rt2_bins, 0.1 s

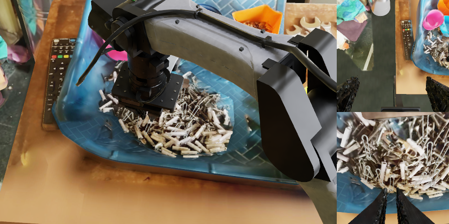R 303 60 58, 3 3 -100, -22 -97 -3, 15. L 272 324 296, 45 1 -90, 0 -100 -1, 94. Camera -119 -3 717, 54 4 -84, 6 -100 0

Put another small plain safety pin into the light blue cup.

0 128 128 127 128 128 127 215 128 128 128 128 128 128 0
